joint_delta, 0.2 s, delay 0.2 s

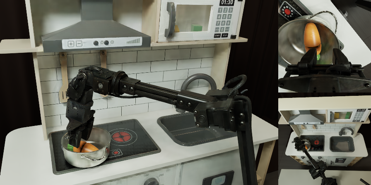R joints 38 16 -18 2 82 -5, 305 247 137, 12 14 -98, -69 73 2, 27. Camera -200 336 460, 84 -39 -38, -41 -91 3

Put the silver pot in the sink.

R547505492495525533499
